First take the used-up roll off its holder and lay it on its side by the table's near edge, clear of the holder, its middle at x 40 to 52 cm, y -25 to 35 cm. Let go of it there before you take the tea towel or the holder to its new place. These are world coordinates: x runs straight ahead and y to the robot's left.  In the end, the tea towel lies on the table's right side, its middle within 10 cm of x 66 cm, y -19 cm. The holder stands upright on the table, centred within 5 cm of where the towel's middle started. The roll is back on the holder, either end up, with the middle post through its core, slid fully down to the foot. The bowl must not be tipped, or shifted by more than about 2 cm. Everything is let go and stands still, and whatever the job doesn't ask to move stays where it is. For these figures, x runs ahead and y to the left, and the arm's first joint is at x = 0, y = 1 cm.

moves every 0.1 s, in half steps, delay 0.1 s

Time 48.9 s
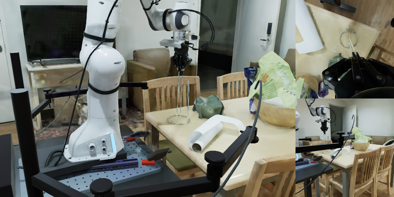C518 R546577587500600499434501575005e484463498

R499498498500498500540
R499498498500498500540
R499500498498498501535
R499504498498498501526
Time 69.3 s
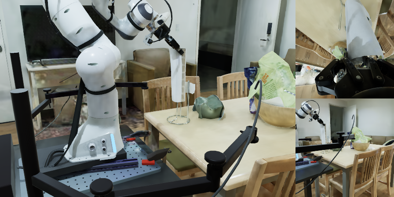C518 R546553588568573507490501599043e428469502

R501580497506502498490
R499574498506500498490
R500570500508500497490
R499564498508500497490
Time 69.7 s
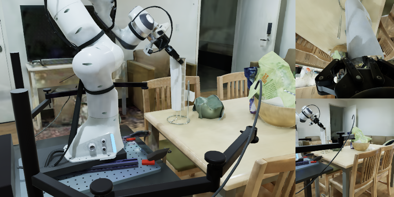C518 R546564588568573507490500599043e430471507

R501550497507502496490
R501540496505502496490
R501532497504502494490
R502526495504500494490
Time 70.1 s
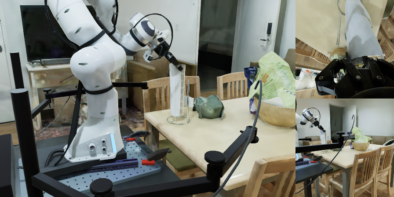C518 R546571588567574507490500599043e431472511

R502524495506500494490
R504522494506502494490
R504522494506502494490
R504522494504502492490
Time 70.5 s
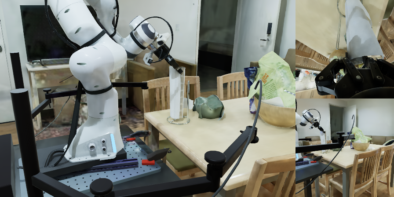C518 R546574588567574507490500599043e431473513

R504518494504502492490
R502512495504502492490
R502506495506500494490
R503502497506500494490
